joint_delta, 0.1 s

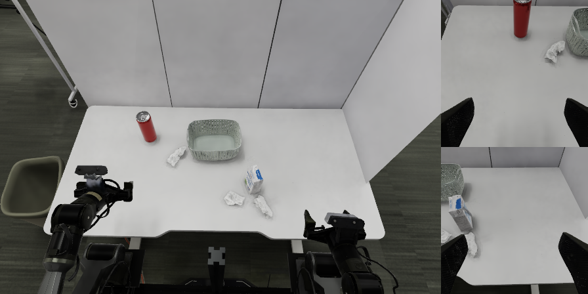R joints 0 -1 -24 0 59 -3, 116 -305 231, 87 2 -49, 3 -100 1, 100. L joints 1 31 -31 1 50 -1, 184 309 228, 68 2 -73, 2 -100 0, 100. Camera -146 -15 959, 55 1 -84, 3 -100 1

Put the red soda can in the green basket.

L497646459499432502500
